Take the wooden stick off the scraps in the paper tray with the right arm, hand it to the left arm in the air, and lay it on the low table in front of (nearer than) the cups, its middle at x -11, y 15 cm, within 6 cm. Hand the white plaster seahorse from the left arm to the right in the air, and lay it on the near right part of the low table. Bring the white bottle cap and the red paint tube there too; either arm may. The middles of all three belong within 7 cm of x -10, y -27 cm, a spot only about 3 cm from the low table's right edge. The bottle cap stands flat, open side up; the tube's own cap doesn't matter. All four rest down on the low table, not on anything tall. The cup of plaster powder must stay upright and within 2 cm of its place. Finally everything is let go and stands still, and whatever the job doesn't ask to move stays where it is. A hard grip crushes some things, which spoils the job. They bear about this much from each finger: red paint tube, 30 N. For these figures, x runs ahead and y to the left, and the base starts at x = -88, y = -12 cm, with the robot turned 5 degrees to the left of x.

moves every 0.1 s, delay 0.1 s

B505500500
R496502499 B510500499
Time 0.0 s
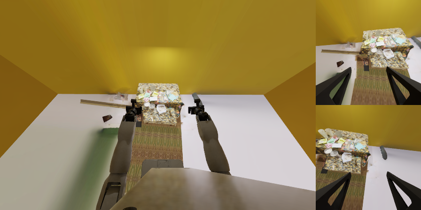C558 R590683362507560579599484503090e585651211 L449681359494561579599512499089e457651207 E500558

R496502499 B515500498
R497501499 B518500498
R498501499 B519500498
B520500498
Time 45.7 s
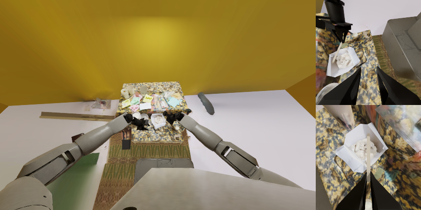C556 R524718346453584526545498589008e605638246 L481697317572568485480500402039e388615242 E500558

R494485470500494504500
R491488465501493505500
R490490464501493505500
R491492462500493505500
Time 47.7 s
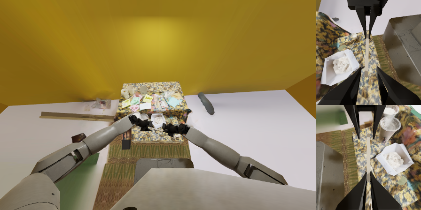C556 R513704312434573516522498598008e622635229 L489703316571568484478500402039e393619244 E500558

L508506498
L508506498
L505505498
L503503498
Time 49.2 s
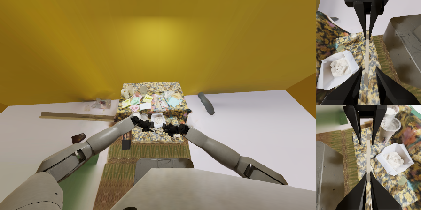C556 R513704312433573516522498598008e622635229 L492705315571568484478500402033e395621244 E500558

L500499500500500500492
L499499501500500500492
L499499501500500500492
L500499501501500500492
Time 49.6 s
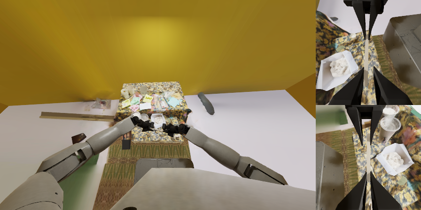C556 R513704311433573516522498598008e622635228 L492706315571569484478500402018e395621244 E500558

L500499500500500500492
L499500500500500500493
L500500500500500500495
L500500499500500500495
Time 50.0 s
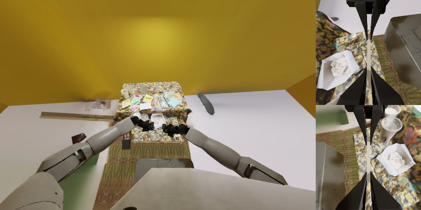C556 R513704311433573515521499598008e622635228 L492706315571569485479501402008e395621244 E500558

L500499499500500500495
L499499500500500500495
L500500500500500500506
hold
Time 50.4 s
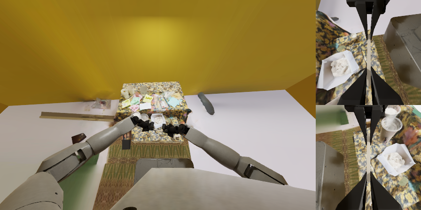C556 R513704311433573515521499598008e622635228 L492706316571569485479501402008e395621244 E500558

hold
hold
hold
R500499500500501500515
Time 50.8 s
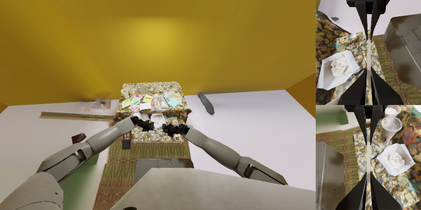C556 R513704311433573516521499598008e622635228 L492706316571569485479501402008e395621244 E500558

R501499500500500500515
R507487500499500499510 L487504500500497501500
R513473501499499498500 L475508499500495502500
R518464503 L465512498500493503500
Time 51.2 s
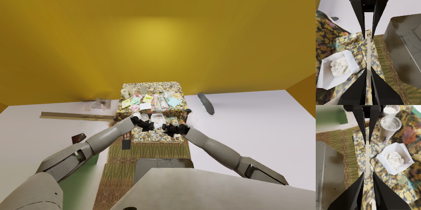C556 R515701310435574515522499598022e624633230 L489706315571569486481500402008e394620243 E500558

R514475519500497495500 L462513498500492503500
R507488531499495491500 L464513499500492503500
R501491544500494489500 L465513497500493503500
R496489531501496494500 L478508498500496501500
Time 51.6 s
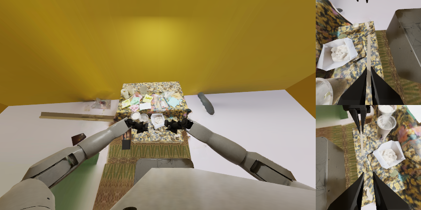C556 R520695319442581511516499599022e626630237 L476711315569572493491500400008e389618238 E500558

R496492530501496494500 L478507499500495501500
R497498529500495492500 L474508500500494502500
R498501536499494489500 L469510500500493502500
R496493532501497494500 L475509498500495502500
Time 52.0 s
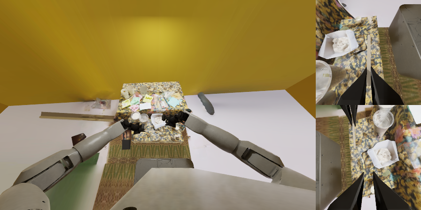C556 R520696329451587506509498600022e622628250 L467714315568573498497500400008e386616235 E500558

R496490536501497495500 L475511498500495502500
R496497533500496493500 L475512499500495501500
R498503536499495490500 L471514500500494501500
R496496529501497494500 L478511499500496502500
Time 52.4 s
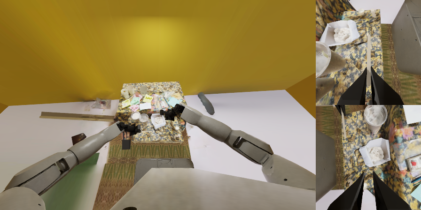C556 R519695340458591504505497600022e616625262 L459718314567574502503500400008e384615233 E500558

R495493532501497495500 L479513498500497502500
R496497533500496494500 L479517500
R499503537499495492500 L476522501501497500500
R495496528500497495500 L484516500
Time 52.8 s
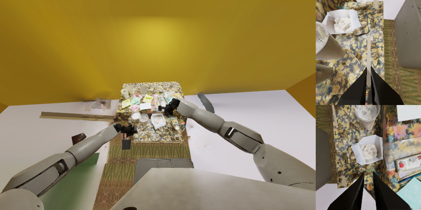C556 R519696352467594502500497600022e608621273 L449724314566575504507500400008e384615232 E500558

R493494530501497496500 L490516498
R494498531500496495500 L492518500
R498504534499497493500 L491522500
R495499526499498496500 L493516501
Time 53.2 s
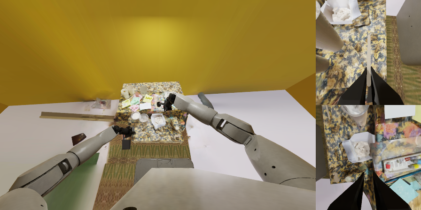C556 R519696364474597501495497600022e599617282 L444731313565575506509500400008e386617232 E500558

R494498522500498497500 L498511502
R495502516500497497500 L500509502
R499505514499498496500 L502508502
R498503511 L502507500
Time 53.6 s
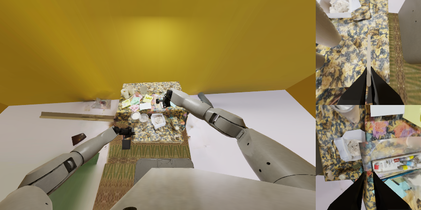C556 R517697373479598501492497600022e590614289 L442736313565575506509500400008e389620233 E500558

R497502509499498498500 L501506500
R497502507 L501504502
R498500508 L500504502
R498500507500499499500 L501504502
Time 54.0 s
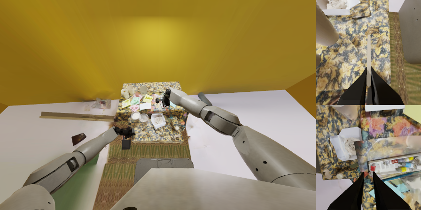C556 R517699376481598500491498600022e584613291 L442738313565575506509500400008e391621233 E500558

R499501507 L501504501
R498501505 L501504501
R498500503 L501502501
R499499501 L501500502
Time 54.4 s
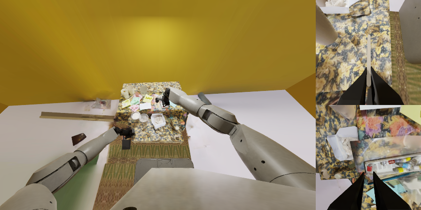C556 R517700378482598500490498600022e582612292 L442740313565575506509500400008e392622234 E500558

L501499502
L501499502
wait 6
R500502500500502499500
R501505500500505499500
R501508500500507499500
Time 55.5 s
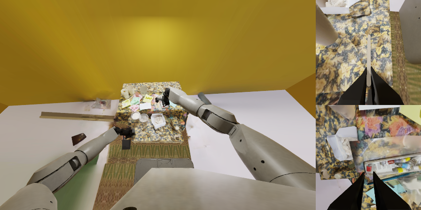C556 R517700379483599500492499600022e581612292 L443740313566575506509500400008e392622234 E500558

R500507500500505500500
R500508499
R499508499
R499508500500502500500
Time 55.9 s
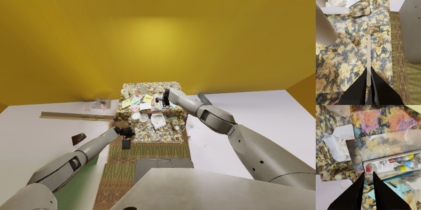C556 R518702379484599501496499600022e579613292 L443740313566575506509500400008e392622234 E500558

R498508499
R498508499
R498509499500502501500
R499509499
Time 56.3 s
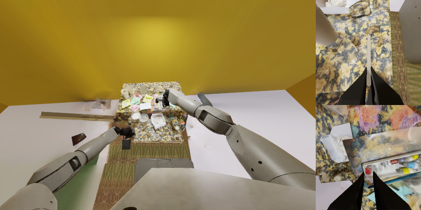C556 R518705380485599501498499600022e577613292 L443740313566575506509500400008e392622234 E500558

R499508498
R499506498
R500500500
hold
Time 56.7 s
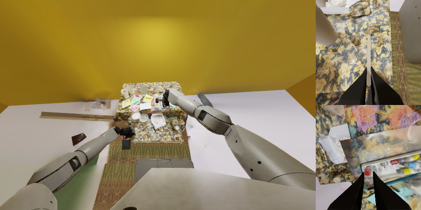C556 R518706380484599501499499600022e576613292 L443740313566575506509500400008e392622234 E500558

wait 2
R500498500
R500495500
R500493500
R500492500
R502492500
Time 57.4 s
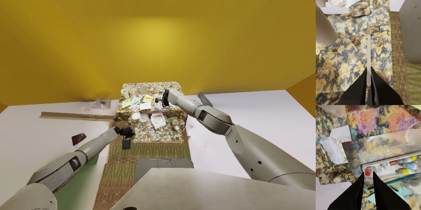C556 R517704380484599501499498600022e577613292 L443740313566575506509500400008e392622234 E500558

R502492500
R502491501
R502490501
R501491501
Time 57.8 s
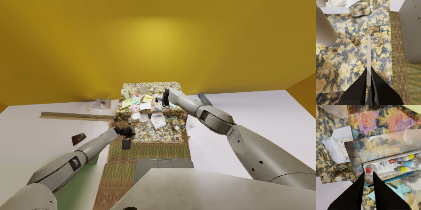C556 R517701379484599501499499600022e579613292 L443740313566575506509500400008e392622234 E500558

R501498501
R501503501
R500506500
R500507500
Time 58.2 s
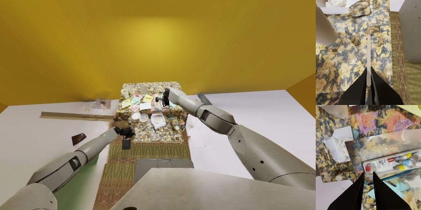C556 R518702380484599501499499600022e579613292 L443740313566575506509500400008e392622234 E500558

R498507500
R496507500
R497508499
R498508499500501501500
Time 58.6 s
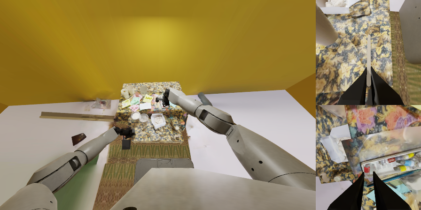C556 R518704380484599501499498600022e577613292 L443740313566575506509500400008e392622234 E500558

R498508499
R499509498
R498507499
R500500500
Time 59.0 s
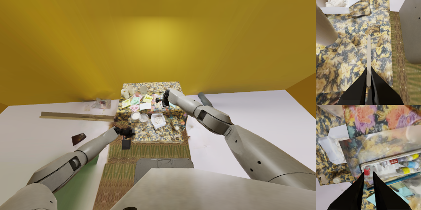C556 R518706381483599501500499600022e576613292 L443740313566575506509500400008e392622234 E500558

R500500500
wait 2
R500498499
R500496499
R500493499
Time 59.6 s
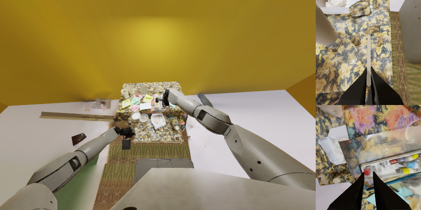C556 R517705381483599501500498600022e575613292 L443740313566575506509500400008e392622234 E500558

R502492500
R503491501
R503491500
R502491500
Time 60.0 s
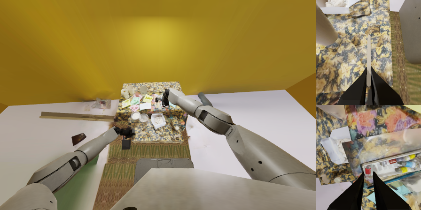C556 R517703380483599502500498600022e577613292 L443740313566575506509500400008e392622234 E500558

R501491501
R502492502
R501497502
R501502501
